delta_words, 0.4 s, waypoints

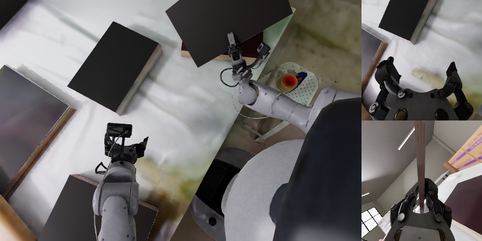R 191 661 490, -37 -55 75, 26 71 65, 9. L -185 684 97, -12 67 73, 98 20 -2, 121. Camera 877, 0 97 22, 100 0 0

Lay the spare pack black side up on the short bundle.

R left 8 down 46 away 4 tipnear 18 cw 13 tipleft 10 close 9 L right 0 open 1
